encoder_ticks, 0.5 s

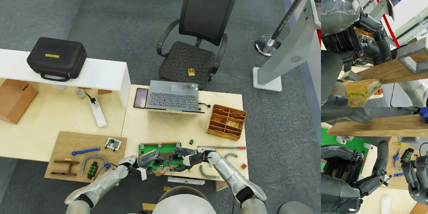R joints -49 -20 53 -82 -13 40 -13, 297 -15 268, -70 64 -30, 60 77 23, 27, tips 27 109 126, 18 143 135, 2 107 74, -19 110 78, -39 109 74. L joints -34 23 -49 -104 8 -13 -19, 267 14 342, -48 -85 -18, -79 52 -32, 25, tips 55 -114 113, 58 -147 129, 28 -105 68, 7 -114 72, -12 -119 68. Camera 74 43 1320, 46 1 -89, 5 -100 1
1486,1819,2648,1119,1902,2506,1901,27,27,109,126,18,143,135,2,107,74,-19,110,78,-39,109,74,1659,2307,1494,865,2142,1895,1831,25,55,-114,113,58,-147,129,28,-105,68,7,-114,72,-12,-119,68

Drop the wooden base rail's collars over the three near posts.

1491,1819,2648,1111,1903,2501,1907,23,27,109,126,18,143,135,2,107,74,-19,110,78,-39,109,74,1659,2307,1494,865,2142,1895,1831,0,55,-114,113,58,-147,129,28,-105,68,7,-114,72,-12,-119,68
